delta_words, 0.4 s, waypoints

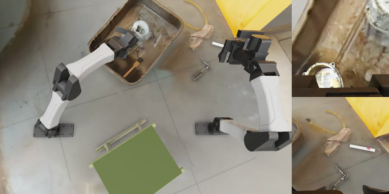R 441 715 382, 1 68 74, 100 0 -1, 73. L -101 876 465, -15 77 62, 96 27 -11, 32. Camera 943, 7 97 24, 100 -7 0

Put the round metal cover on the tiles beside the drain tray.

R right 0 L left 3 down 25 away 6 tipnear 1 cw 1 tipleft 1 close 1
